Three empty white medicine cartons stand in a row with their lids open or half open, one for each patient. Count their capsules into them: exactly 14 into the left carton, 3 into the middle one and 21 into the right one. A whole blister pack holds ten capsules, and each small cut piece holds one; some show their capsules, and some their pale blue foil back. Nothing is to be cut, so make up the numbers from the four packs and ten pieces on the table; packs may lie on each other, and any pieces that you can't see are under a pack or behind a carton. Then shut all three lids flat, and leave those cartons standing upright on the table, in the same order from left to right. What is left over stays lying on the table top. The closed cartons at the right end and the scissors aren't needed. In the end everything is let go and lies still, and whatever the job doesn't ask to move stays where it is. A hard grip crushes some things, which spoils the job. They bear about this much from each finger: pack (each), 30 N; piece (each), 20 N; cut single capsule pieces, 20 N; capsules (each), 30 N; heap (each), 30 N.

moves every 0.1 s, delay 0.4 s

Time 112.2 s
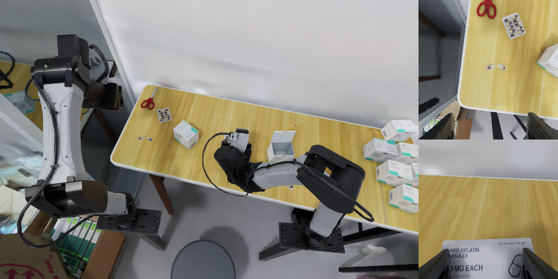C559 R527697367507535594600501492057 L429645365504589545600499493056

R501506498497499498500
R501506498497499498500
R501506498498499498500
R500506499
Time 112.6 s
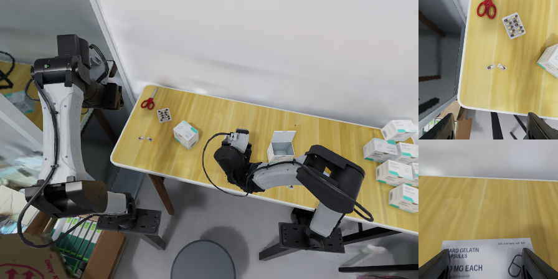C559 R527697367507534594600501492057 L429645365504589545600499493056

R500505499
R501505499
R501505499
R501504499
R501504499
R501504499
R501504499
R501504499
R501504499
R501504499
R501498499
R501492499
R506476498494498496500
R511459497490497494500
R526447493482493491513
R538439492478491490513
R555445490477489491508
R564459485477486490500
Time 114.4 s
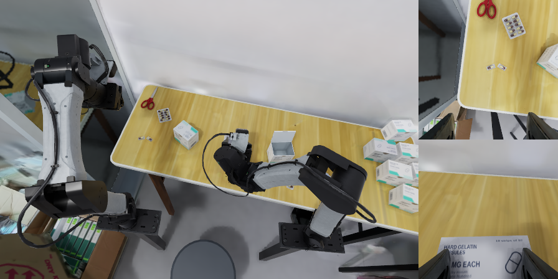C559 R528696365506541591600495495057 L429645365504589545600499493056

R570482479477483489500
R569494478478481490500
R566503477480480492500
R562505479483478494500
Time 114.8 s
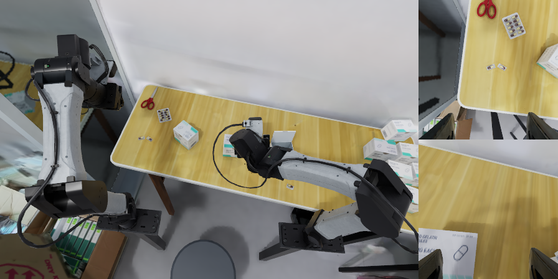C559 R545685361506564577599486504070 L429645365504589545600499493056

R558506483486476496500
R556507486488474497500
R553512490489471498500
R552516493489468499500
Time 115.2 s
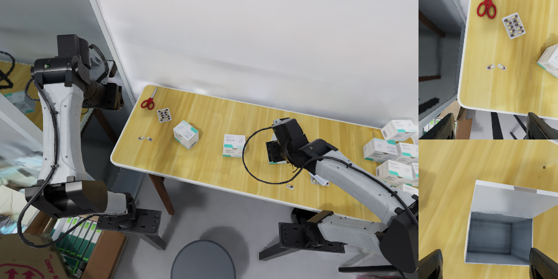C559 R571690352507584553597481518070 L429645365504589545600499493056

R545523497488465499500
R541527501488463499500
R529517509494466499500
R524506519501471498500
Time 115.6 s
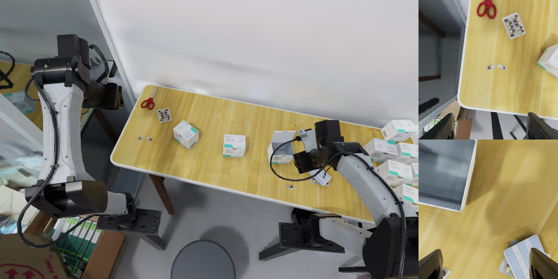C559 R593700343500596530594489533070 L429645365504589545600499493056

R517492525508479496500
R513490525511485496500
R511490523511490496500
R510490522511493496500
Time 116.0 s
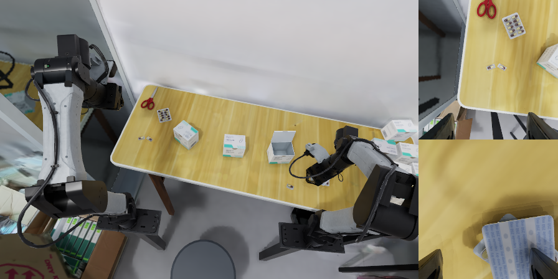C559 R602713336489599504583507556070 L429645365504589545600499493056

R510490522511495496500
R510490522511496496500
R509490521510497496500
R508490517508499497500
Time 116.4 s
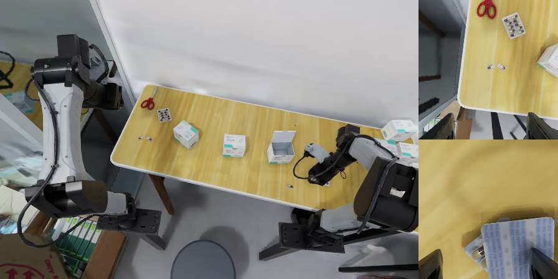C559 R603713337488599503577507564070 L429645365504589545600499493056

R505491512506500498500
R503494506503500499500
R501496501
R500496500
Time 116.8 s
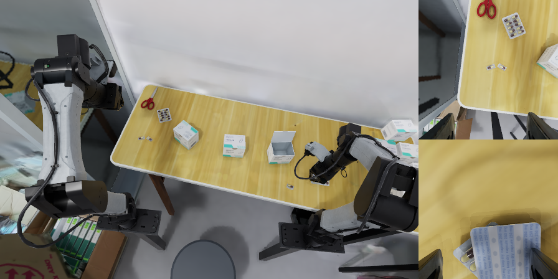C559 R605712341490599509574501567070 L429645365504589545600499493056

R500497500
R499498499
R499500498
R499501497
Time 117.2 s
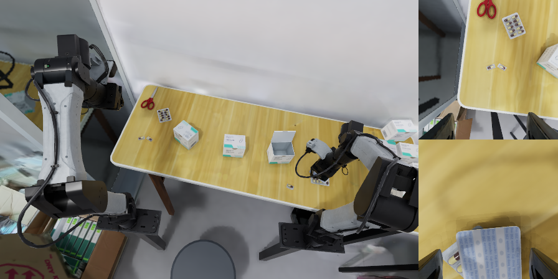C559 R606711342491599512574499567070 L429645365504589545600499493056

R499501498
hold
hold
hold
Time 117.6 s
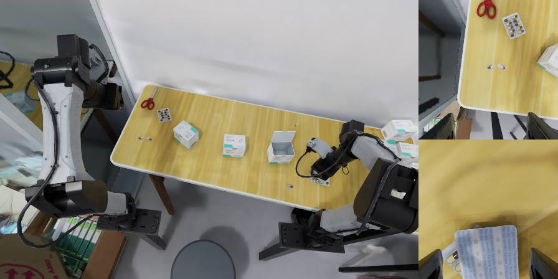C559 R606710342491599512574498567070 L429645365504589545600499493056

hold
R499501502500495500500
R498501506500490499500
R498504506500491499500
R499509505499493500500
R497514502499495500500
R497516502499496500500
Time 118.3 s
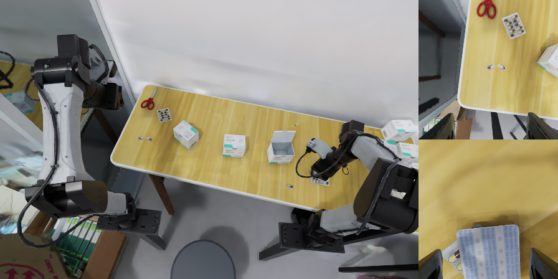C559 R606710342491599512573498568070 L429645365504589545600499493056

R497515502500497500500
R496515499499497500500
R495513497498497500500
R495511497498497500500
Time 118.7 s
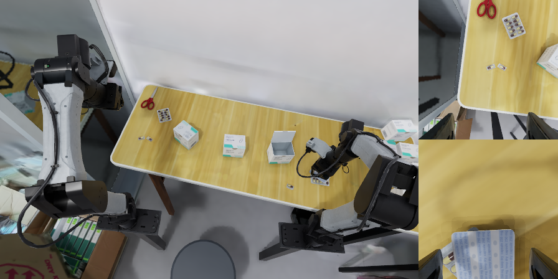C559 R606711344491599513571497571070 L429645365504589545600499493056

R496510497498498501495
R496510496497498501495
R496510496497498501494
R497509496497498501494
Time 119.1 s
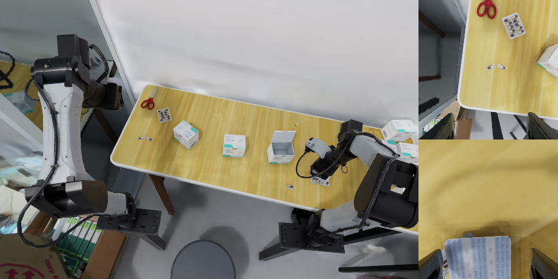C559 R606712345492599514570496571070 L429645365504589545600499493056

R498505497499499500494
R499501499500499500494
R500500500500499500494
R500499501500500500494
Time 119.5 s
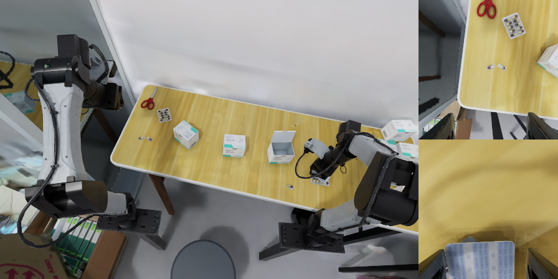C559 R605714344490599511569499572062 L429645365504589545600499493056

R500499501500500500495
hold
hold
hold
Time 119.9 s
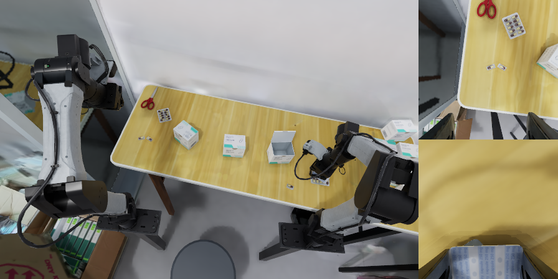C559 R605715344490599511569499573054 L429645365504589545600499493056

hold
R500499501500500500495
R501499501500500500495
R501499501500500500495
R501499501500500500507
hold
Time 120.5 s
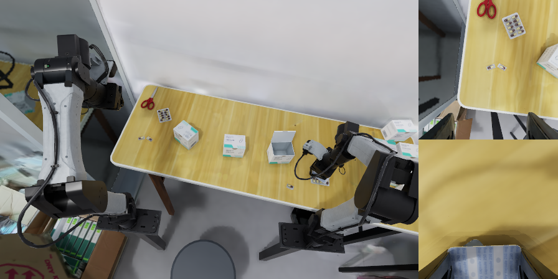C559 R605715344490599511569499573052 L429645365504589545600499493056

R500494501
R500490500
R499477500504504500500
R499467500508507500500
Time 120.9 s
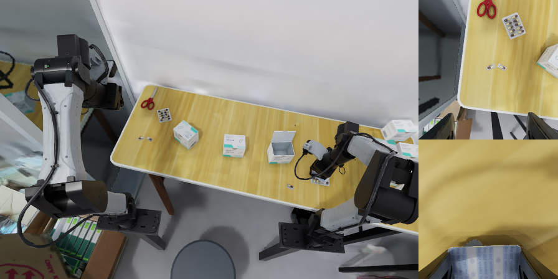C559 R605715344490599511569499573052 L429645365504589545600499493056

R496453502518514502500
R494445505525521504500
R487439508529526508500
R480440507529528512500
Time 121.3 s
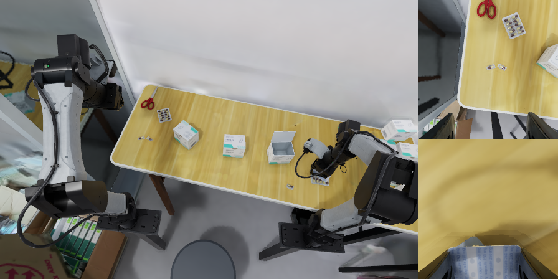C559 R605711344491599513569498572052 L429645365504589545600499493056

R471441509527527516500
R464440515526524517500
R457443521526523519500
R456442528527524519500
